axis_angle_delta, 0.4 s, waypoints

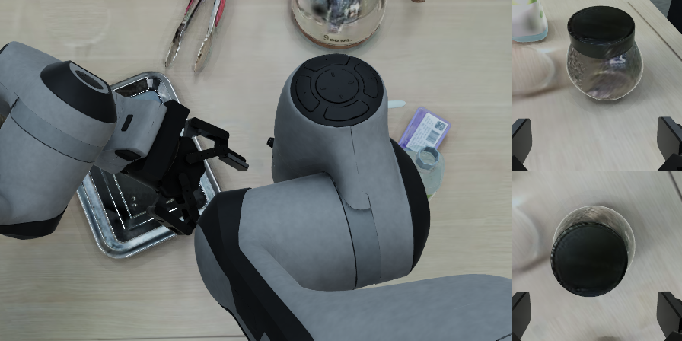R 328 -96 143, -1 0 -100, -87 50 1, 85. L 369 -3 87, -27 -76 -59, -94 34 0, 85. Camera 113 -34 893, 34 0 -94, -1 -100 0

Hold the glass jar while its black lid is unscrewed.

right position: 0.4 -0.2 0.1; rotation: -0.33 -0.62 -0.71 0.8
left position: -1.7 -5.1 -0.6; rotation: -0.74 0.35 -0.58 18.1
